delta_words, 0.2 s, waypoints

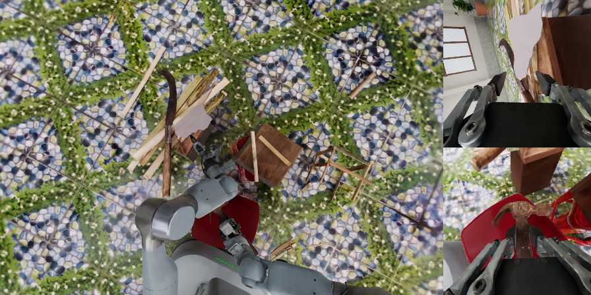R 12 973 -263, -35 83 43, 77 -1 64, 27. L -126 965 97, -51 47 72, 23 88 -41, 63. Camera 1317, 1 100 6, 100 -1 0

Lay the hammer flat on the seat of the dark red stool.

R left 13 down 26 near 6 tipnear 1 close 26 L right 0 tipaway 0 open 1
